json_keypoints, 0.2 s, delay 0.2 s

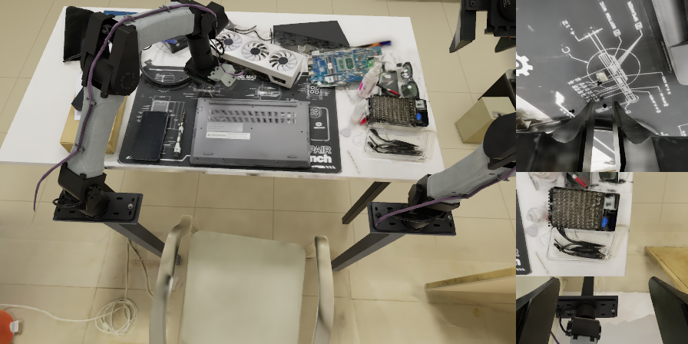R 276 -443 314, 47 -1 -88, 2 -100 2, 87. L 415 183 18, -2 -5 -100, -87 49 0, 17. Camera -240 -13 773, 42 1 -91, 4 -100 1
{"right": {"points": [219.8, -442.0, 420.0, 275.0, -389.8, 312.8, 277.0, -496.7, 315.2]}, "left": {"points": [417.9, 189.4, 138.0, 399.1, 192.4, 18.1, 431.2, 174.5, 18.3]}}

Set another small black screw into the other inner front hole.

{"right": {"points": [219.8, -442.0, 420.0, 274.9, -389.8, 312.8, 276.9, -496.7, 315.1]}, "left": {"points": [415.4, 182.6, 140.6, 395.9, 185.6, 20.7, 428.8, 166.9, 20.9]}}
